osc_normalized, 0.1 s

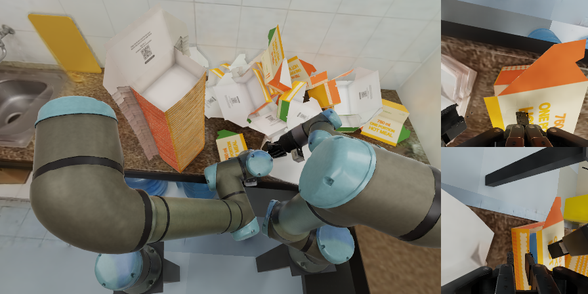R 361 -187 83, -1 65 -76, -1 76 65, 17. L 358 -101 83, 50 -1 -87, -2 100 -2, 0. Camera -64 64 914, 50 -9 -86, -10 -99 4

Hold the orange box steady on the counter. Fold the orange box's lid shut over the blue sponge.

[0.000, -0.006, 0.004, 0.000, 0.000, 0.000, 0.62, 0.000, -0.001, -0.003, 0.000, 0.000, 0.000, 1.00]
